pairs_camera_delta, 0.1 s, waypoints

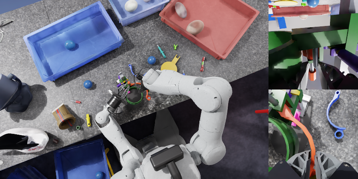R 65 -22 1130, -15 9 98, 63 -76 17, 7. L -47 -22 1113, 61 -79 -2, -79 -61 9, 14. Camera 1257, 0 -24 -97

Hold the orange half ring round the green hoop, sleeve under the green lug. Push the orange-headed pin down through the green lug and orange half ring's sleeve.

R: position x=+1 y=-1 z=+0 rotation rx=+0.1 ry=-0.5 rz=-0.4 grip=-7 | L: position x=-4 y=+7 z=-6 rotation rx=-4.0 ry=-3.1 rz=+0.7 grip=-1
